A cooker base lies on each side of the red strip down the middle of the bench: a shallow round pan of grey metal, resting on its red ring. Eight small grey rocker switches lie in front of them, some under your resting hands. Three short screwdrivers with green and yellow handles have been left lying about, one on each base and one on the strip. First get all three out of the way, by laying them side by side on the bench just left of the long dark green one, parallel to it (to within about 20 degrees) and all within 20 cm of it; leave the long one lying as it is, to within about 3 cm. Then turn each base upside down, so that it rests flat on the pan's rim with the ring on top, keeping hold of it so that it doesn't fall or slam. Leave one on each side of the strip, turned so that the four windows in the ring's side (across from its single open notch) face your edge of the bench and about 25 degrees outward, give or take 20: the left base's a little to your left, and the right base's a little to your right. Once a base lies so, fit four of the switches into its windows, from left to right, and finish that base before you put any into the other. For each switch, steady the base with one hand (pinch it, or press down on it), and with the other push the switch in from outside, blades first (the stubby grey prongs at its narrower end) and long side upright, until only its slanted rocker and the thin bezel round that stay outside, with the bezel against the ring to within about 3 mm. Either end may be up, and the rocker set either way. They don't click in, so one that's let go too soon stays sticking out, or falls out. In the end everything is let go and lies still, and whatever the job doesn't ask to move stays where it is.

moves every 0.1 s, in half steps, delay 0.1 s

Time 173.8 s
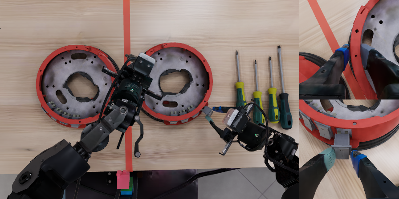C591 R547689241434565538553505585024e576612188 L499687273520575564590512458013e452631205

R491494516512510509490 L515516477490504498490
R485498511513514513490 L515516475490504498490
R484506503511516513490 L515516477490504498490
R486506501508510508490 L515516477490504498490
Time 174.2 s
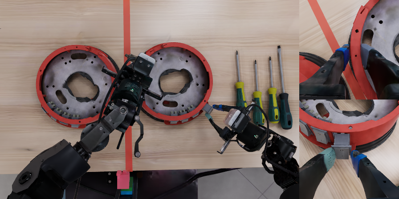C591 R547689243434559547559501581024e576614188 L499687273520575564590512458013e452631205

R482506503506504508490 L515516475490504498490
R480504505508498510490 L517516475490504498490
R480504505506498508490 L517516477492506498490
R480502507504498506490 L517516475490506498490
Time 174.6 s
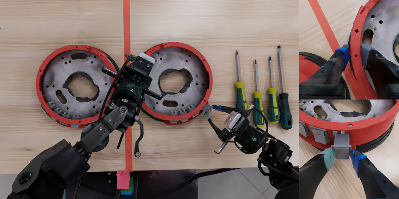C591 R547690243433554551561500579024e574616187 L499687273519575564590512459013e452631205

R480500507 L517516475490506498490
R480498505 L519516475490506498490
R500500500500500500490 L519516475490506498490
L519516475490506498490
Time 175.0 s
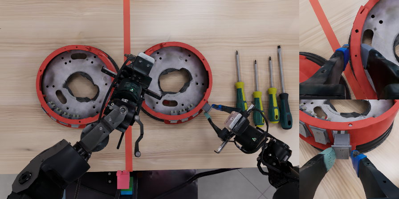C591 R547690243433553551561500579024e574616188 L499687273519575564590512459013e452631205

L517516475490506498490
L517516475490506498490
R504496496498496498490 L519516475490506496490
R510494490494492496490 L519516475490506496490
R519488483490486492490 L519516475490506498490
R531482479487484487490 L519516475490506498490
R524482491490488490490 L519516475490506498490
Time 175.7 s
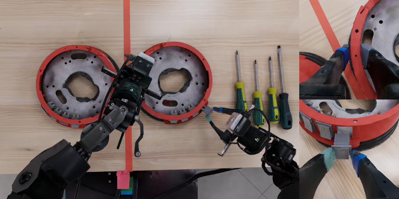C591 R549689240431559542554504584024e575614188 L499687273519575564590512459013e452631205

R512486503496492492490 L517516475490506498490
R496492508 L517516475490506498490
R492496508 L519516475490506496490
R496498506 L519516475490506496490
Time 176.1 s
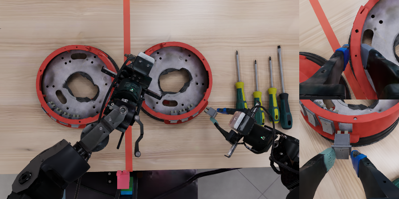C591 R550688240432563538551503586024e577611188 L499687273519575564590512459013e452631205

R496498504 L519516475490506498490
R498498502 L519516475490506498490
L519516475490506496490
R498498502 L517516475490506498490
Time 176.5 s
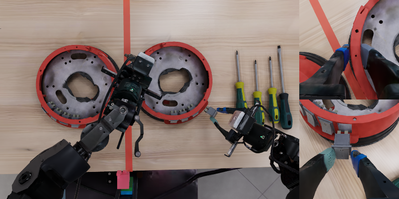C591 R550687241432563538551503586024e577611188 L499687273519575564590512459013e452631205

R498498502 L519516475490506498490
L519516475490506498490
L519516475490506496490
R496502504498502502490 L517516475490506498490
R492504508 L519516475490506498490
R490504508 L519516475490506498490
R492502508 L519516475490506498490
R494502506 L517516475490506498490
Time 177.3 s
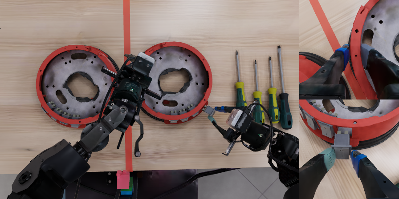C591 R548688241432563538551504586024e576612189 L499687273519575564590512459013e452631205

R492502508 L517516475490506498490
R492502506 L519516475490506498490
R492502506 L519516475490506498490
R492504502 L519516475490506496490
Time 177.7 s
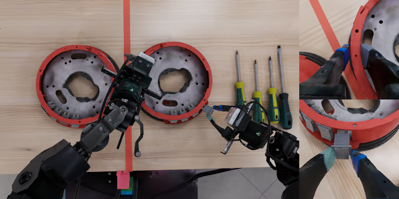C591 R547688242432563537551505586024e576613189 L499687273519575564590512459013e452631205

R490508500 L517516475490506498490
R492506500 L519516475490506498490
R494504502 L519516475490506498490
R498500506 L519516473490506498490
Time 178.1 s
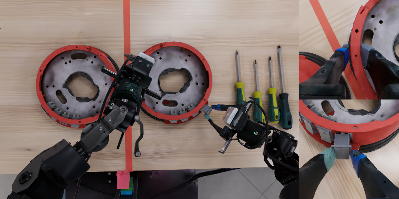C591 R546689242432563538552504586024e576613190 L499687273519575564590512459013e452631205

R502496510 L517516475490506498490
R502494508 L519516475490506496490
R502496508 L519516475490506498490
R502498508 L519516475490506498490
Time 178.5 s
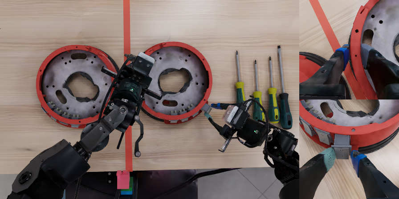C591 R546688243432563538552505586024e575613190 L499687273519575564590512459013e452631205

R498500508504504502490 L519516475490506496490
R494500508510510506490 L517516475490506498490
R490504506512514511490 L519516475490506498490
R490508504512518511490 L519516475490506498490
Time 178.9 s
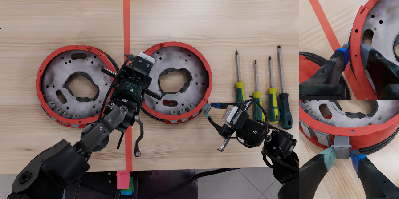C591 R545689244432559542555503584024e575614190 L499687273519575564590512459013e452631205

R492508502508512508490 L519516475490506498490
R492506502506504508490 L519516475490506498490
R490508504506500506490 L517516475490506498490
R490510504504500504490 L517516475490506498490
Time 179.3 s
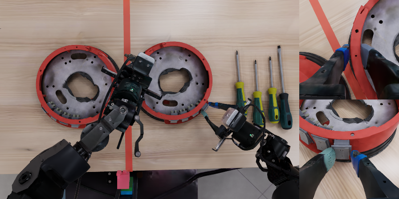C591 R544689245431553549559502581024e573617189 L499687273519575564590512459013e452631205

R492506502 L519516475490506496490
R494504500 L519516475490506496490
R494504500 L519516475490506498490
R494504500 L519516475490506498490
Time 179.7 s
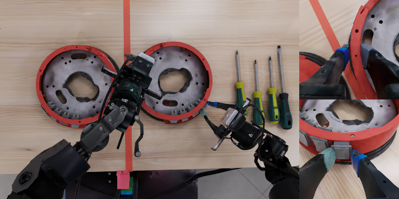C591 R543689245430551550559502581024e572618189 L499687273519575564590512459013e452631205

R496504500 L519516475490506498490
R496504500 L517516475490506498490
R496502500 L517516475490506498490
R496502500 L519516475490506496490
R496504500 L519516475490506498490
R496504500 L519516475490506498490
R496504502 L519516475490506498490
R494506504502500502490 L517516475490506498490
R494506504 L517516475490506498490
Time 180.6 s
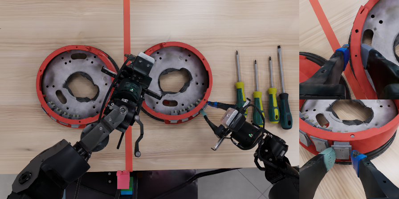C591 R543689245430550550559502581024e572618189 L499687273519575564590512459013e452631205

R492506504 L519516473490506496490
R492506504 L519516473490506496490
R494506502 L521516473490506496490
R494506500498498498514 L521516473490506496490
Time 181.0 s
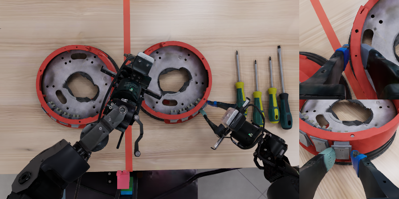C591 R543689246429549550559502581024e571619190 L498687274518575564591512459013e452631205

R492506500 L521516473490508496490
R504502492 L523516473490508496490
R515496483500500502492 L523516473490506496490
R517494475498506500491 L521516473490506496490
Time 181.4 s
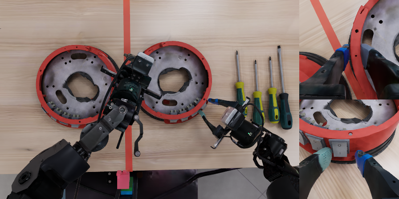C591 R543690246430550550559501581033e572618189 L498687274519575564590512459013e452631205

R515498471496512494494 L521516473490506498490
R507496468493524488500 L521516473490506496490
R498494466491532486500 L521516473490506496490
R493494470492520492500 L521516473490506496490
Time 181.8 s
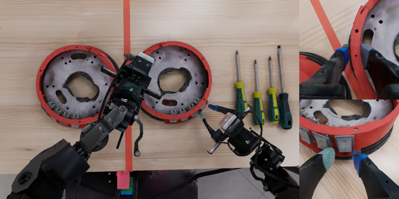C591 R544689243443556560572498570027e576615184 L498687274519575564590512459013e452631205

R491498478494504500500 L521516473490506496490
R492500496 L521516473490506496490
R496502508 L521516473490506496490
R493500512 L521516473490506496490
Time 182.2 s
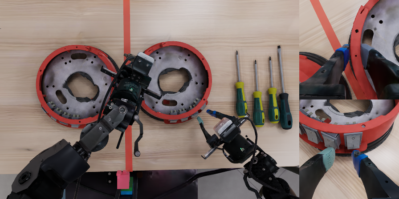C591 R542689240444558559573500569027e578612182 L498687274519575564590512459013e452631205

R491498514 L521516473490506496490
R496498510 L521516473490506496490
R500498508 L521516473490506496490
R508496498 L521516473490506496490
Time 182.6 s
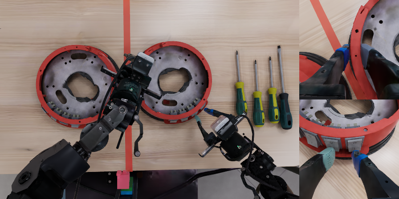C591 R541690241444558559573500569027e577613182 L498687274519575564590512459013e452631205

R514494491 L521516473490506496490
R523494481 L521516473490506496490
R529496473 L521516473490506496490
R516498461506516502500 L521516473490506496490
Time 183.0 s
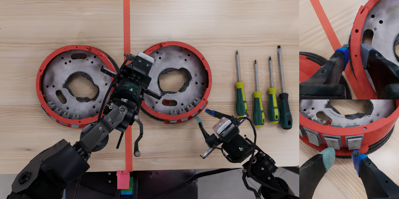C591 R543689239443557560573500569027e578613180 L498687274519575564590512459013e452631205

R498498454514530507500 L521516473490506496490
R469504442515540513500 L521516473490506496490
R449506444519546517500 L521516473490506496490
R440506459517540519479 L521516473490506496490
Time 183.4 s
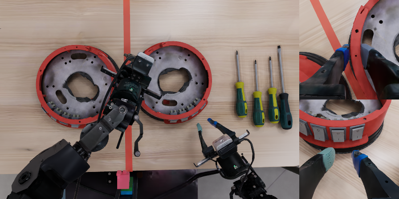C591 R540687233460542581588495547027e576615175 L498687274519575564590512459013e452631205

R445508475511532517479 L521516473490506496490
R468504501508520510490 L521516473490506496490
R483504513502508504500 L521516473490506496490
R497504518 L521516473490506496490
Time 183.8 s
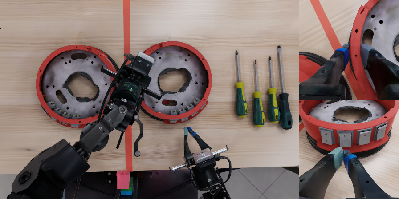C591 R531688231468535588594501534002e570622170 L498687274519575564590512459013e452631205

R503502522 L521516473490506496490
R501500520 L521516473490506496490
R501500516 L521516473490506496490
R499500512 L521516473490506496490
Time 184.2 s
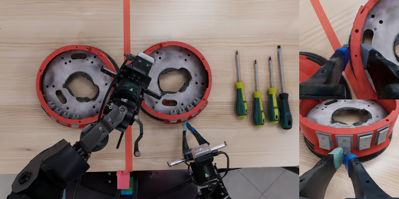C591 R531688234469535588594500533002e569623171 L498687274519575564590512459013e452631205

R502500510 L521516473490506496490
R504500508 L521516473490506496490
R504500506 L521516473490506496490
R508498496 L521516473490506496490
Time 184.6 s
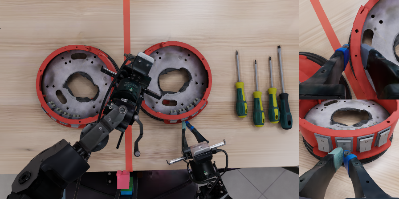C591 R530689235469535588594500533002e569624171 L498687274519575564590512459013e452631205

R513496487 L521516473490506496490
R521494475500496498500 L521516473490506496490
R530494467500490498500 L521516473490506496490
R543492474500480498500 L521516473490506496490
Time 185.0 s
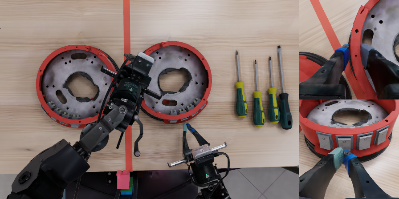C591 R532687232467534588594501535002e571622171 L498687274519575564590512459013e452631205

R551490480498474496500 L521516473490506496490
R544496492498484494500 L521516473490506496490
R526498497500494494500 L521516473490506496490
R508498500 L521516473490506496490
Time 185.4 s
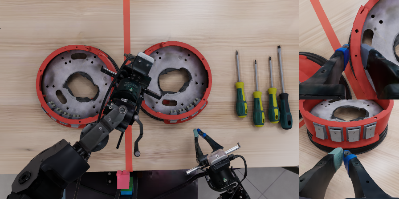C591 R538686230458535584589500545002e574618171 L498687274519575564590512459013e452631205

R504498500 L521516473490506496490
R504498500 L521516473490506496490
R504498500 L521516473490506496490
R506500500 L521516473490506496490
R504500500 L521516473490506496490
L521516473490506496490
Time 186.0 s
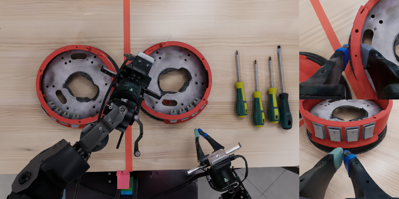C591 R538686230457535583589500546002e574618172 L498687274519575564590512459013e452631205

L521516473490506496490
L521516473490506496490
L521514475490506498490
L521514477492506498490
L523512481494504498490
L521508485496504498490
L521506487496502500490
L520504491498502500490
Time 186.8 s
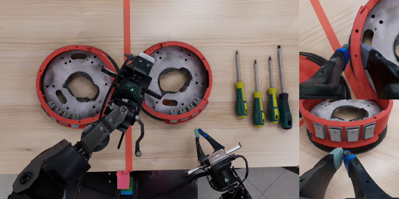C591 R538686230457535583589500546002e574617172 L499687274518574564591513460013e452631205

L520504493
L518502493
L516502491
L516502491
